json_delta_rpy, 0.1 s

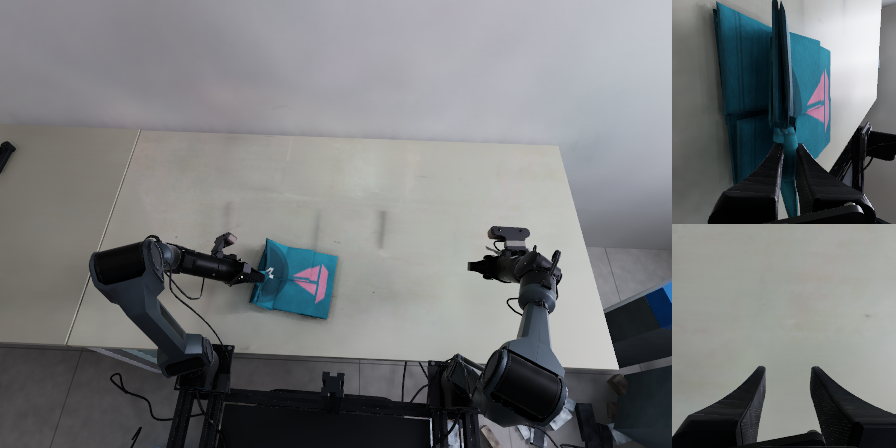R 259 -381 143, 41 1 -91, 1 -100 -1, 37. L 224 202 58, 7 -79 -61, -14 -62 78, 12. Camera -127 -18 1044, 47 3 -88, 7 -100 1

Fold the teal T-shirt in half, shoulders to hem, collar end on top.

{"right": {"grip": 0.38}, "left": {"position": {"x": 0.3, "y": 0.2, "z": -0.3}, "grip": 0.00}}
